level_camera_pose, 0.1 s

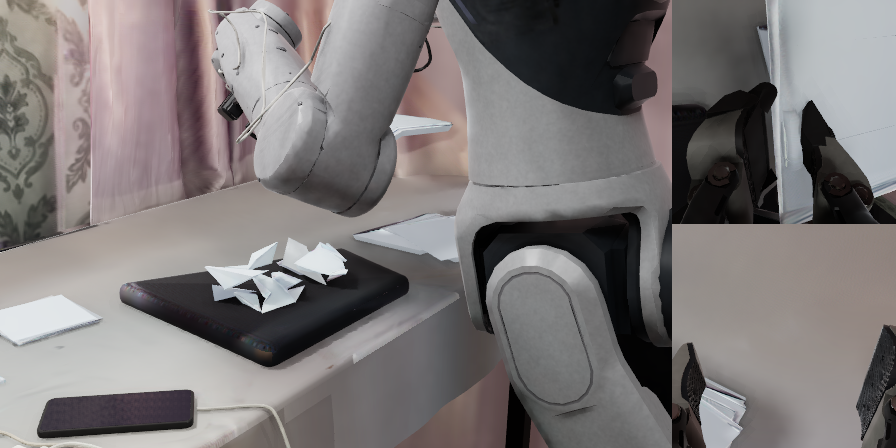R 58 286 1623, -40 91 2, 36 14 92, 88. L -30 279 1267, 28 68 67, 58 -68 45, 12. Camera 451, 0 30 96, 100 0 0
R514572656460591502536514592088 L493570567528568567558432545012

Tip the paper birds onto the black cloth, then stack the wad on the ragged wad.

R514572656460592502536514592089 L498572568528568567558432545000
